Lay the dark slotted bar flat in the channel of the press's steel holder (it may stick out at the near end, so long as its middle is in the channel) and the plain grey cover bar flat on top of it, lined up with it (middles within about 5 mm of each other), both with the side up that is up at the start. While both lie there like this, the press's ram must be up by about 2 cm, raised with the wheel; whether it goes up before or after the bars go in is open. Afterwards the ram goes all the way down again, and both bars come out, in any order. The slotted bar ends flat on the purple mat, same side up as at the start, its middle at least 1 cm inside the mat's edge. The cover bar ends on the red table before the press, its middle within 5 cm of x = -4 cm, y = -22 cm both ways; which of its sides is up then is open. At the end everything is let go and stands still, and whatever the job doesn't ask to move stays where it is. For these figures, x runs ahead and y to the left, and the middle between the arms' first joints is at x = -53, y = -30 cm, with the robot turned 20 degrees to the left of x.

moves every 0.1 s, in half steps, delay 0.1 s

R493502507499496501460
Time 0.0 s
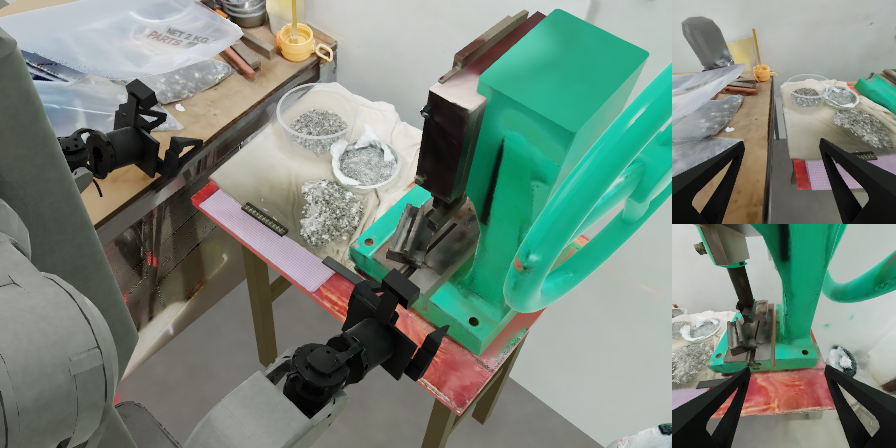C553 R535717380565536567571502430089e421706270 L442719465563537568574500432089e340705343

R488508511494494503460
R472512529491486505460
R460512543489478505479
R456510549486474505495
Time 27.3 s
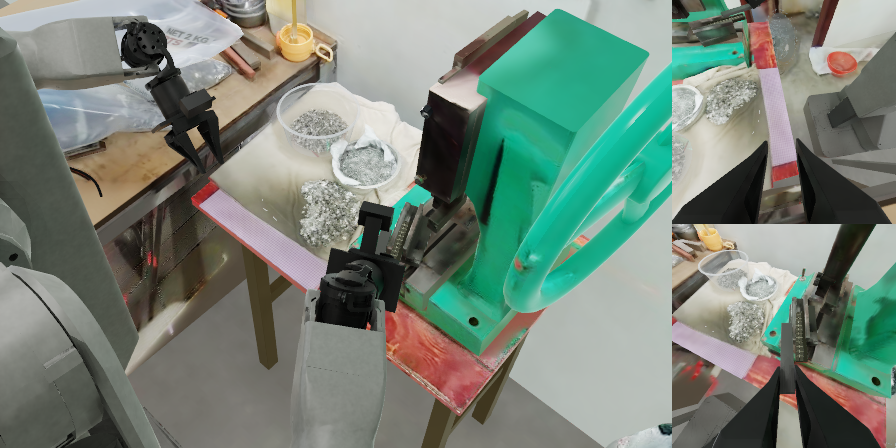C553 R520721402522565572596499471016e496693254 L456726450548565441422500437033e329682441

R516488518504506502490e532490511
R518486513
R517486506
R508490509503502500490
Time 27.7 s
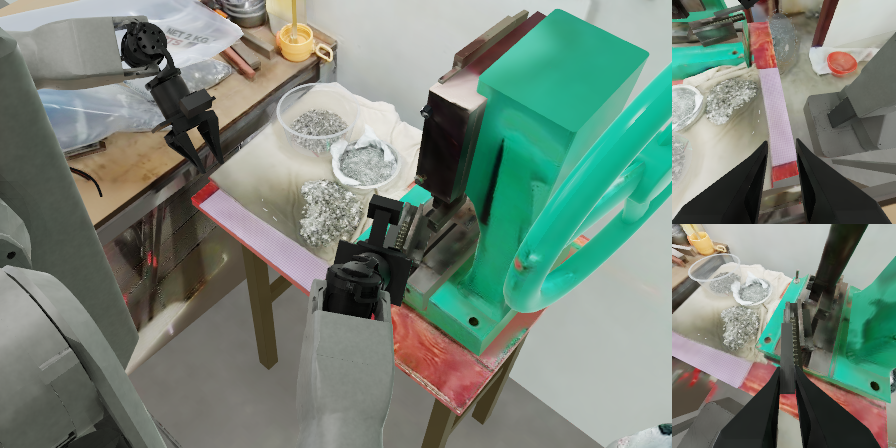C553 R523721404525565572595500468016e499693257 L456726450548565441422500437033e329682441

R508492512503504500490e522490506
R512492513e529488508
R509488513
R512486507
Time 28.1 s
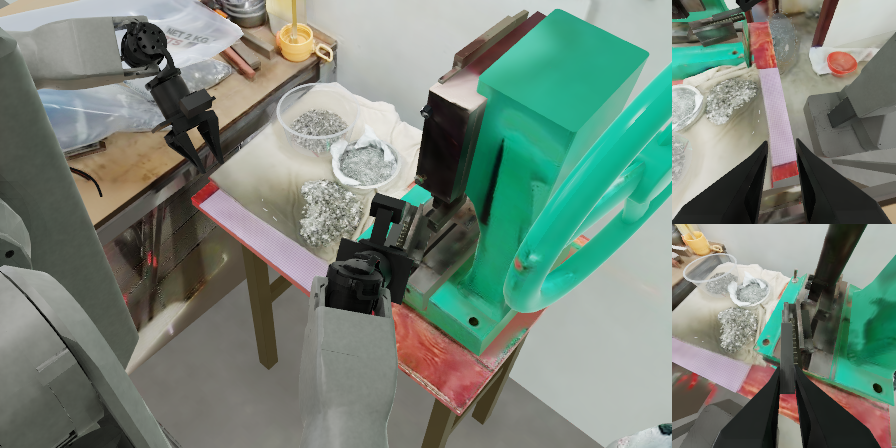C553 R524722405526565571594500466016e501692259 L456726450548565441422500437033e329682441

R504488504
R501488504
R500488506
R501488504
R501490504
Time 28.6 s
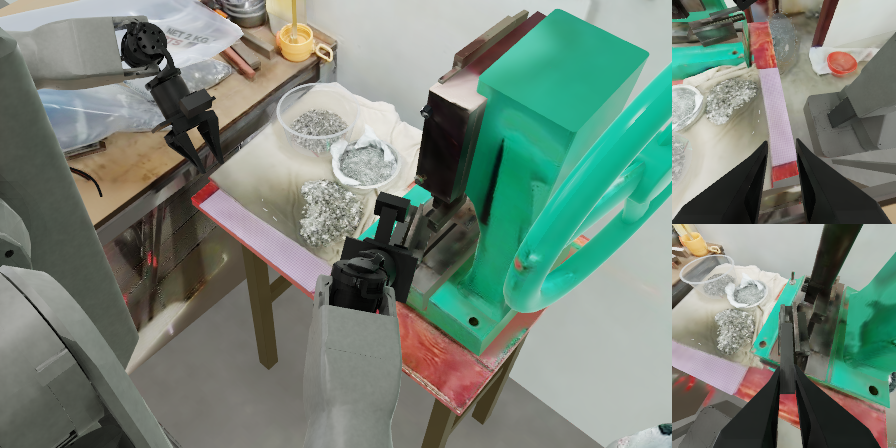C553 R525722406526565571594500466016e502692259 L456726450548565441422500437033e329682441

R501494501
R499496501
hold
hold
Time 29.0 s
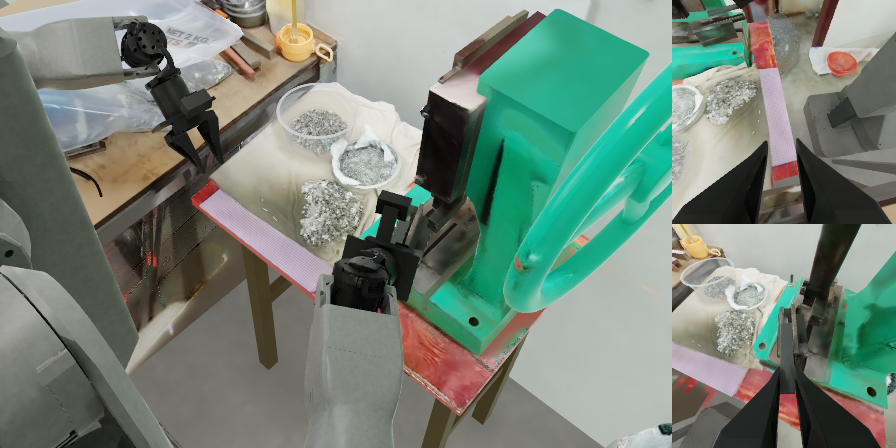C553 R526721406526564572594500466016e502692259 L456726450548565441422500437033e329682441

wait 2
R501504504
R503510509
R505514511
R507516513500498500490e524490511
R501516510e525486506
R506512503
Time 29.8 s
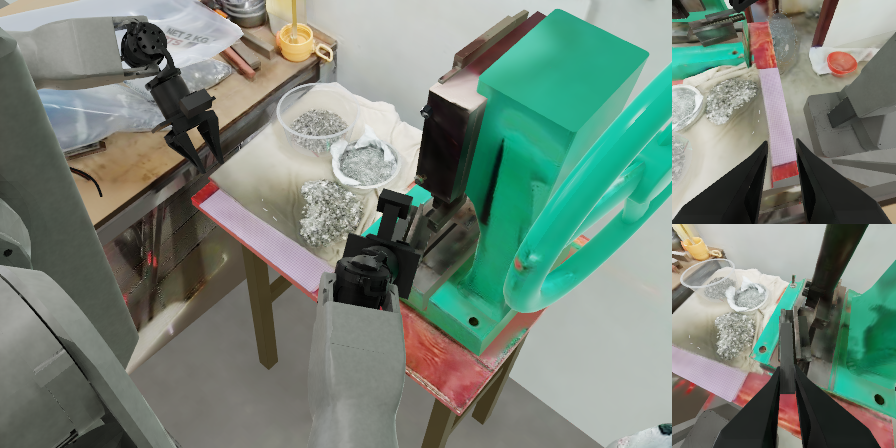C553 R525723408525564573594501467016e504691261 L456726450548565441422500437033e329682441

R511512498
R504518499
R503514497
R504512496e516488496
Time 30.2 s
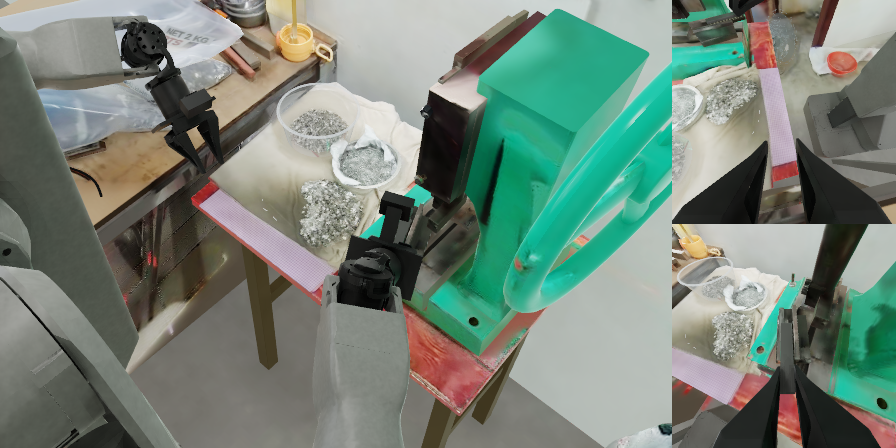C553 R527724409526564573594501467016e506690261 L456726450548565441422500437033e329682441

R506508497e519484496
R511506495
R511506495
R503506497
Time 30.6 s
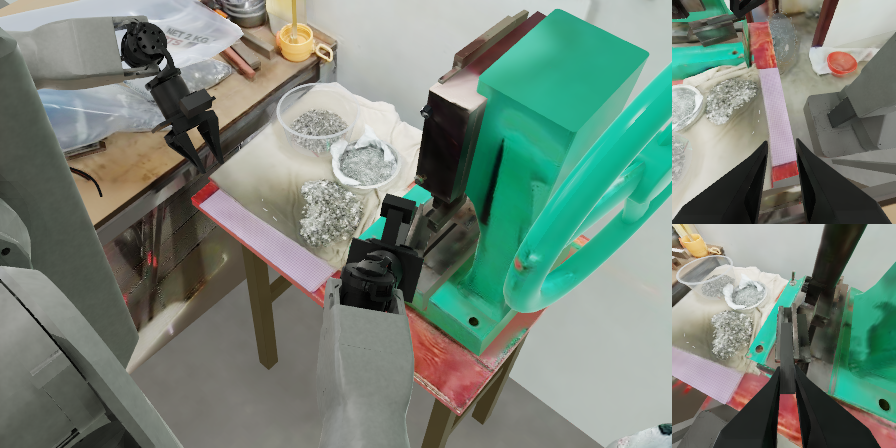C553 R528725408525563573594501467016e508688260 L456726450548565441422500437033e329682441

R500506497
R500506497
R500506497
R500508497
R500506497
R501504499
R501504499
R501504499
R501504499
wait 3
R501502499499500501518
R501502499499500501518
R499502499500500500516
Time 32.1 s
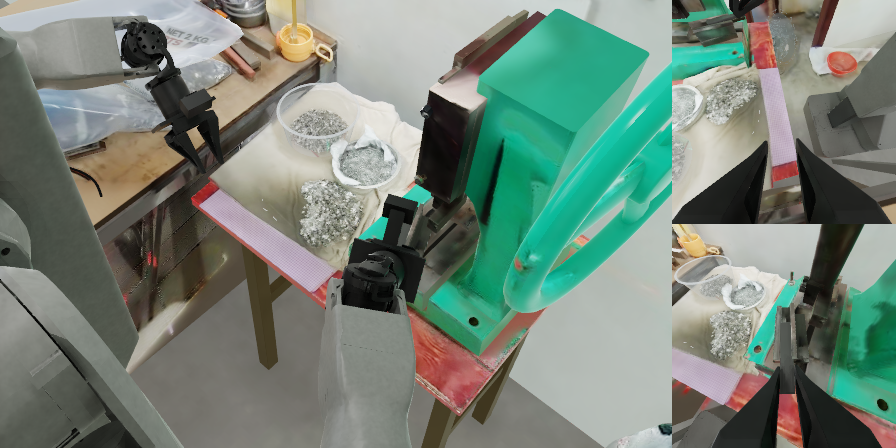C553 R528726408525564572594501467024e508688260 L456726450548565441422500437033e329682441

R496494504
R496492504
R497494503
R497496500
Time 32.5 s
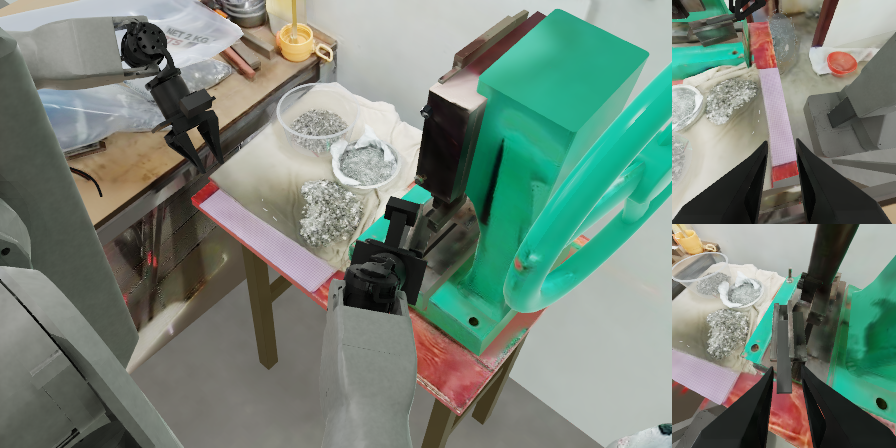C553 R529726408525564572594501466033e508688260 L456726450548565441422500437033e329682441

R495494494
R495490489
R492478471
R490472454500504500500
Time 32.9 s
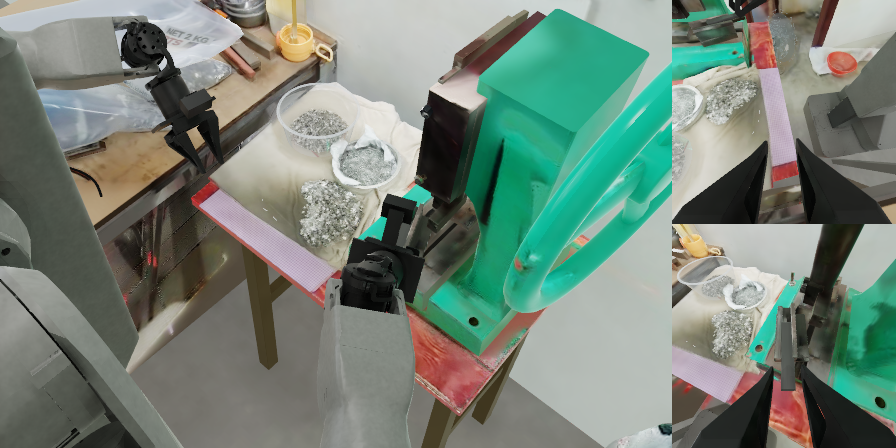C553 R528724407525563573594501467033e508687258 L456726450548565441422500437033e329682441

R488460435501508499500
R483454423504510499500
R487452419504512499532
R492470442501508499532
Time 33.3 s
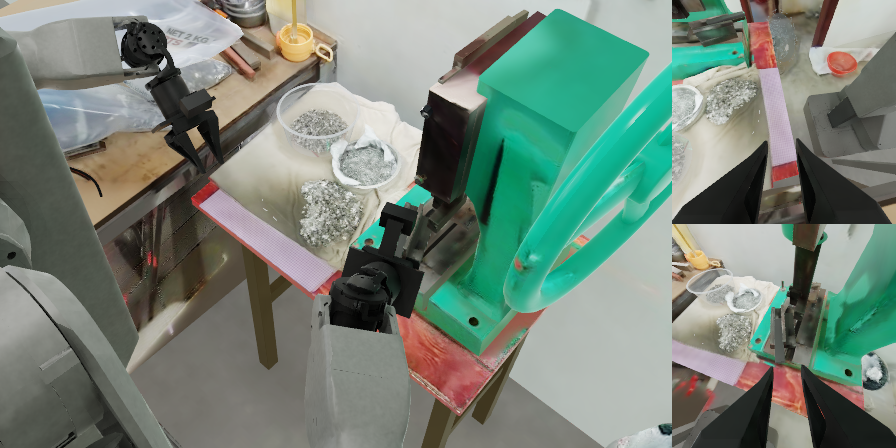C553 R527714395531561573592501461039e508680248 L456726450548565441422500437033e329682441

R497472448501508499519
R498478460503508500500
R509458454504510499500
R506472462503508500500
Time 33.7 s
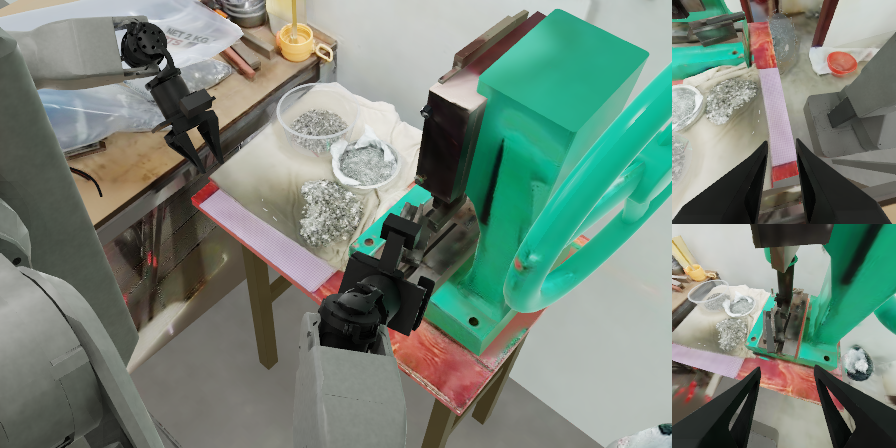C553 R528706386537558573589501454063e507672238 L456726450548565441422500437033e329682441

R511466457503510497500
R507472463501508499500
R517450448504514499500
R523434434506516500500
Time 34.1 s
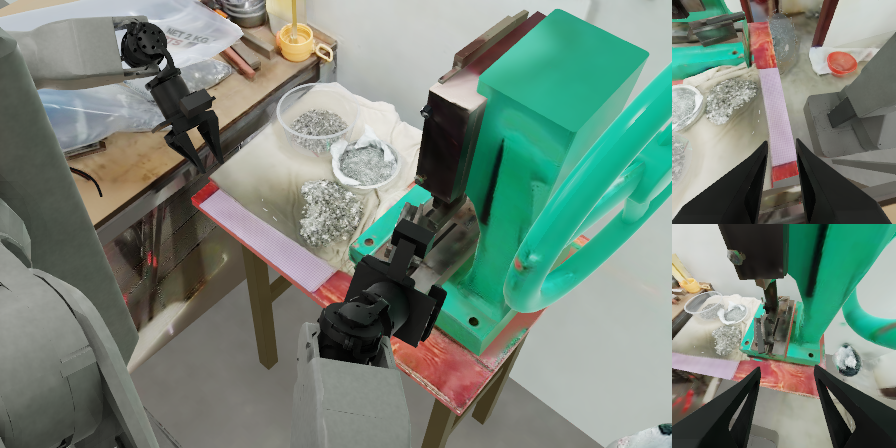C553 R531698379543555572585501448063e507664231 L456726450548565441422500437033e329682441

R532414420509522497500e463436431
R534402408510526496500e423464427
R540388394511530498500e379498424
R546374380513534496500e341528430
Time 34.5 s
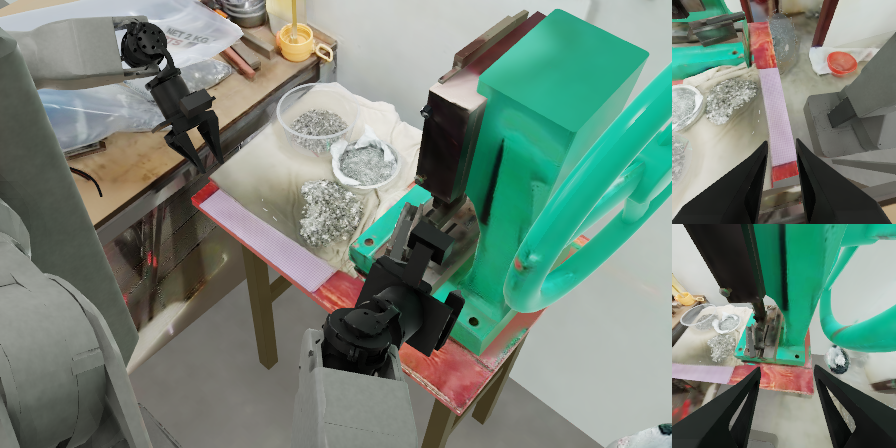C553 R536687372550551570581502442063e504658225 L456726450548565441422500437033e329682441

R537400397511530498500e350542448
R540398399510530499500e354558467
R543396405510528499500e373566487
R546392432509522497500e422562510
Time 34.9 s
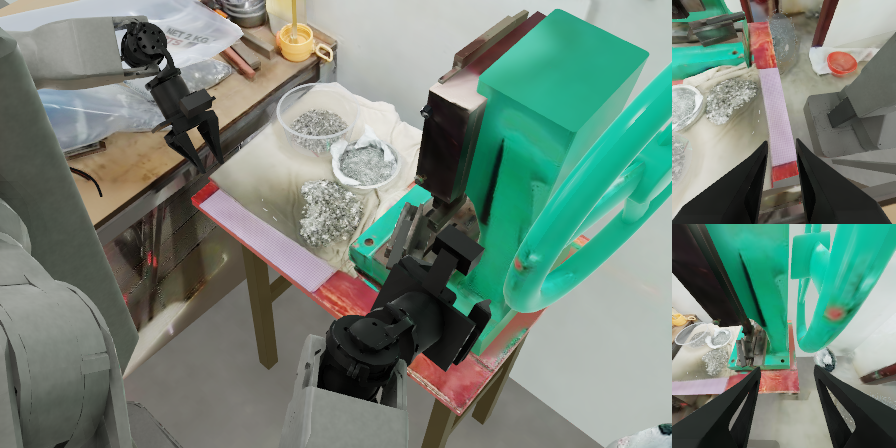C553 R542672360559547566573504432063e489663220 L456726450548565441422500437033e329682441

R544398456507518499500e474550525
R529430490506508497500
R512462513
R508482509
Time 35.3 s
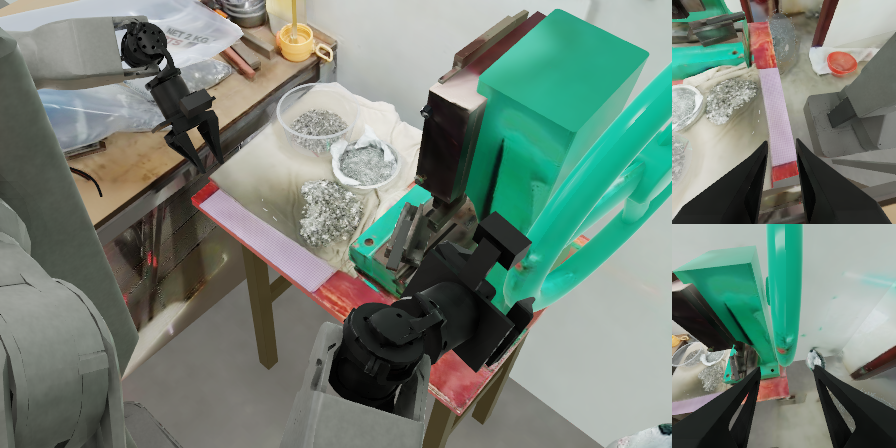C553 R548656353565543562567506426063e483671222 L456726450548565441422500437033e329682441

R507494502
R504500499
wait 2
R514502509
R525504518
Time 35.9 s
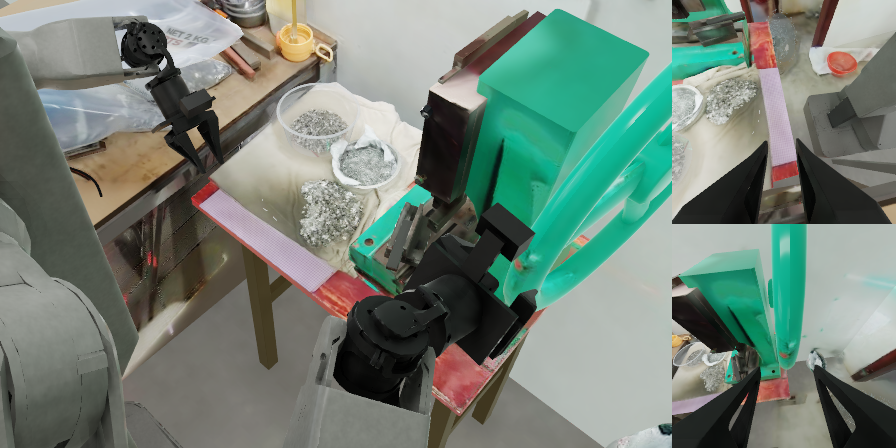C553 R549655354565544562567506426063e486670223 L456726450548565441422500437033e329682441

R540504531
R548504540e577470521
R544502535e570468516
R536498527
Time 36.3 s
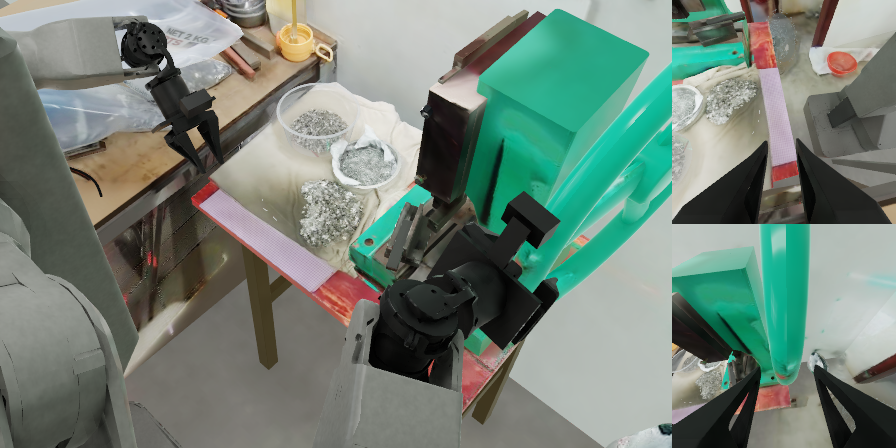C553 R556657360565544562567506426063e495668226 L456726450548565441422500437033e329682441

R519496515500500500460
R504498507500500500460
R501498501500500500460
R501500499500502500467
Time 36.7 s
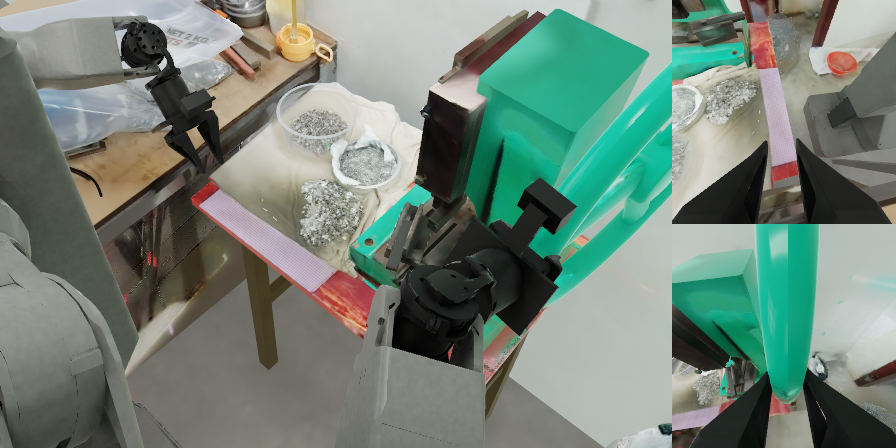C553 R559657363564544563567506426034e501666228 L456726450548565441422500437033e329682441

R503500497500502500467
R503500497500502500467
R501504499500502497490
R501508499502502496490
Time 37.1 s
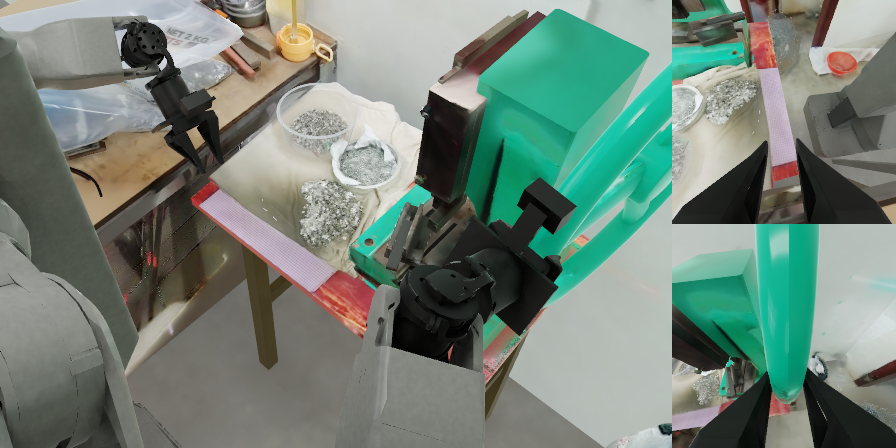C553 R559657363565544563567506426034e501666228 L456726450548565441422500437033e329682441

R500516500506500495490
R500522500510500490490
R500536500512500486490
R500548500513500485490
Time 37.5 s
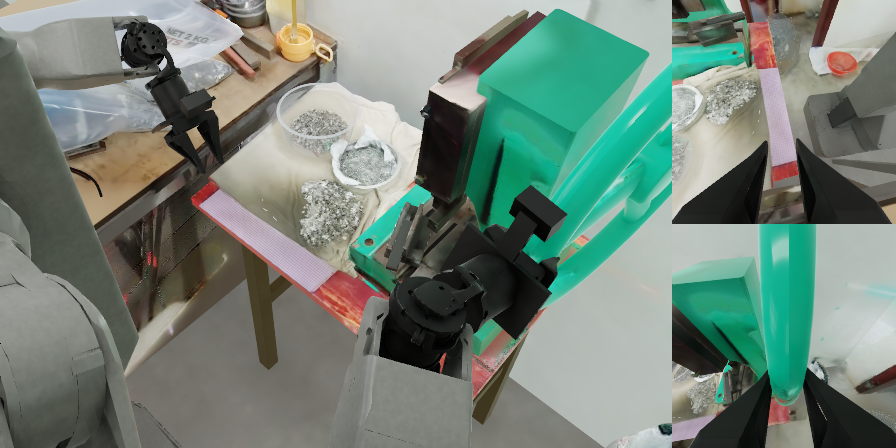C553 R559658363568536564567505426034e497667226 L456726450548565441422500437033e329682441

R501558501516502485490e447524490
R503562503516502485490e446528495
R504564504516500485490
R507564504516500485490
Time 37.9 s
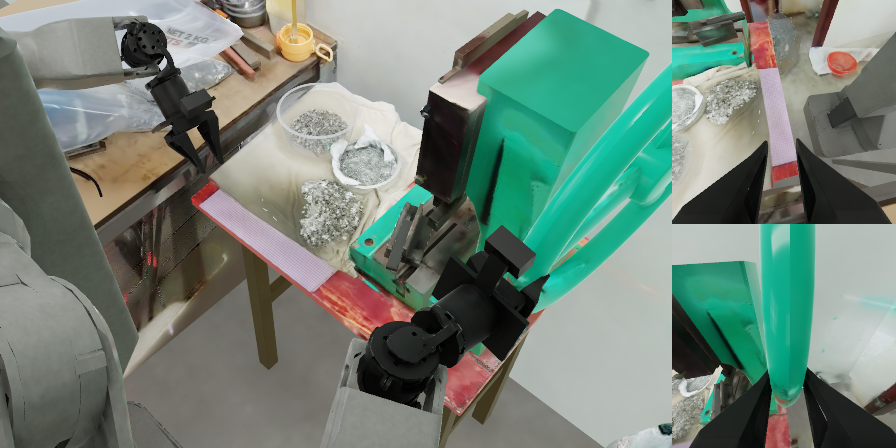C553 R559667363573518566566505425034e488671224 L456726450548565441422500437033e329682441

R510564507518500484490
R511562509518500484490
R514560512515500484490
R517558512515500484490
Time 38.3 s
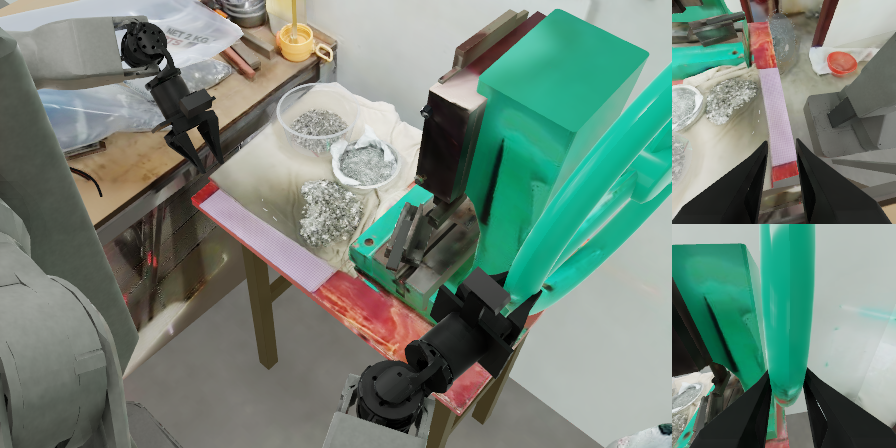C553 R560677364575499566566505425034e482676226 L456726450548565441422500437033e329682441

R519556515516500485490e470554541
R521556516516500485490e469560548
R523556519518502484490
R523552519516502485490
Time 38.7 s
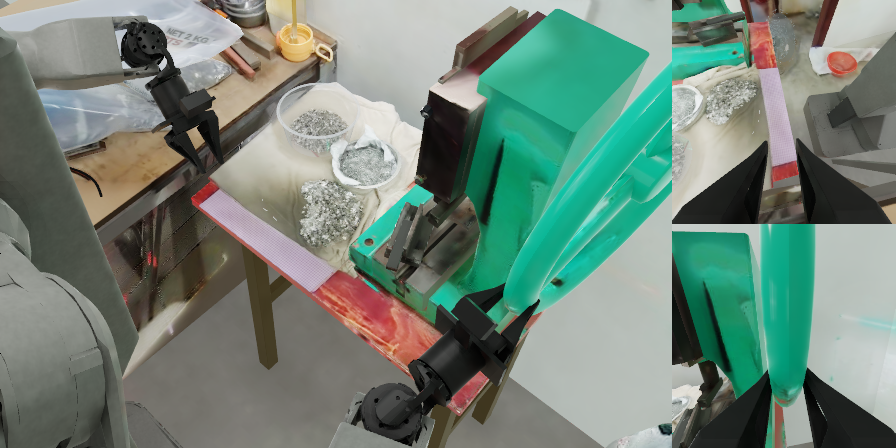C553 R562686367574480565567505426034e477685233 L456726450548565441422500437033e329682441

R521536513509502492490
R518530511506500495490
R517530512506500495490
R517528512507500493490
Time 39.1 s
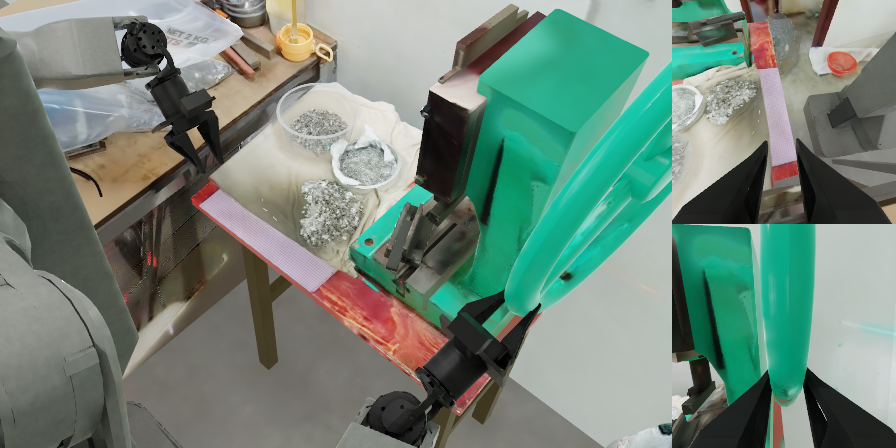C553 R565691370571468562567505426034e475692241 L456726450548565441422500437033e329682441

R514524509
R512520507503500497490
R512522507504500499490
R514520509504500496490
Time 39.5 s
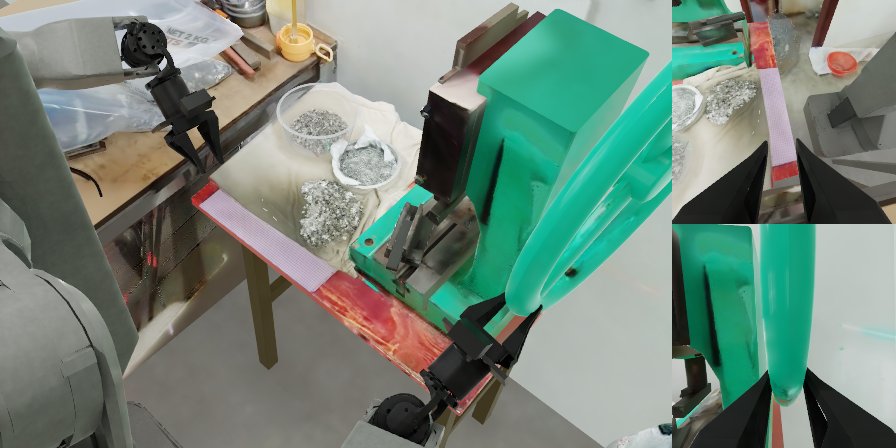C553 R566694371570462560567505426034e475695245 L456726450548565441422500437033e329682441

R511518509
R511516506501500499490
R508516506e485516522
R508514506e487514518
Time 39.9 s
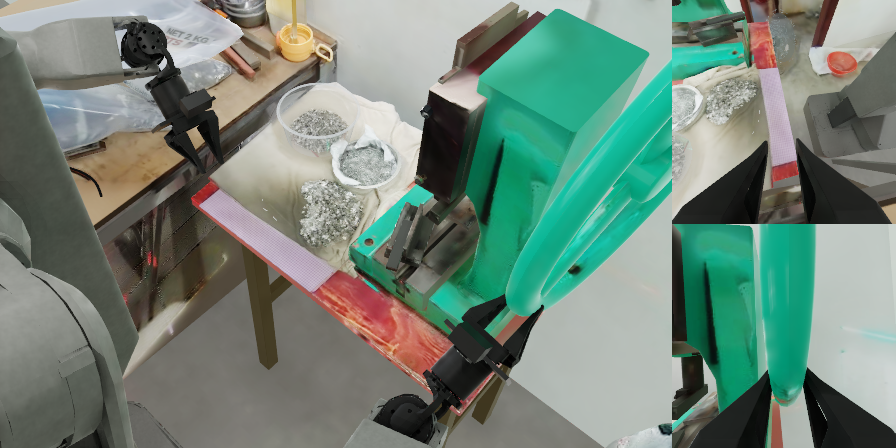C553 R567696372569458559567505426034e475698248 L456726450548565441422500437033e329682441

R506512503
R507510502
R507508502
R507508502
R507510502
R507510502
R507510502
R507510502498500504532
R507510502500500503532
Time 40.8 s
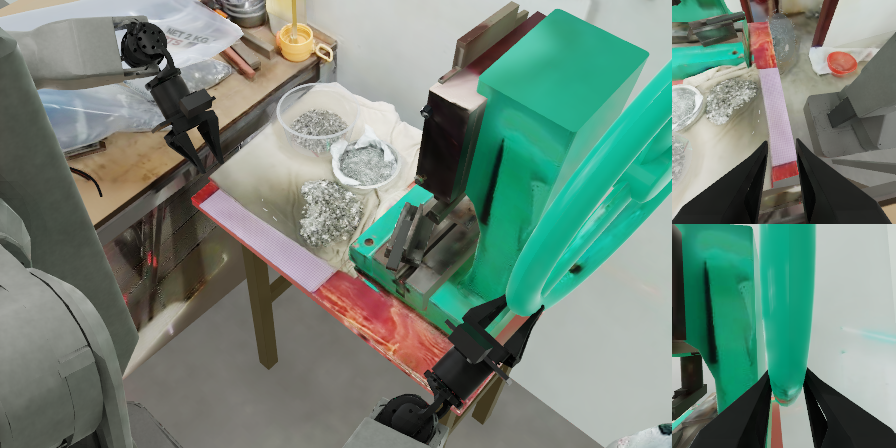C553 R567696372568457559567505426035e473699250 L456726450548565441422500437033e329682441

R507508502500500503528
R496496504500500497508
R493494504
R496496501
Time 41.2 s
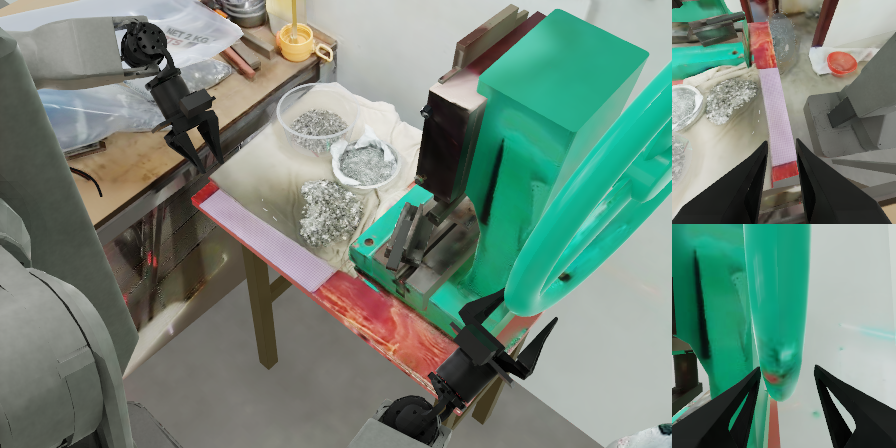C553 R569698372569459559566505425064e473699251 L456726450548565441422500437033e329682441

hold
R490504493498500504500
R482508484496500507500
R464518471488498514500
